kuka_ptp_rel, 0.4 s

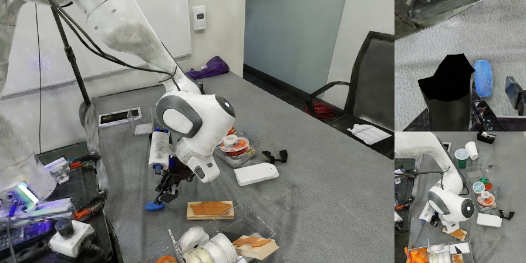R joints -5 34 -26 -120 10 116 -16, 342 -217 54, -54 24 -81, 41 91 0, 41. Camera 246 -734 615, 34 75 -56, 89 -46 -7

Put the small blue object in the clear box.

PTP_REL {A1 -0.63, A2 2.44, A3 0.98, A4 -0.31, A5 1.07, A6 2.67, A7 -0.53}
GRIP(41.2)
